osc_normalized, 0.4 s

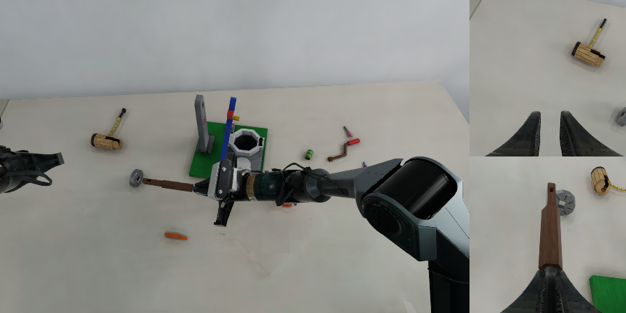R 347 88 77, 27 85 -46, 96 -20 20, 10. L 325 392 235, 64 20 -74, 27 -96 -3, 17. Camera -2 27 714, 56 -3 -83, -5 -100 0

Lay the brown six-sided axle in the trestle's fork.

[0.326, -0.122, 0.443, -0.017, -0.262, -0.260, 1.00, 0.000, 0.000, 0.000, 0.000, 0.000, 0.000, 0.66]
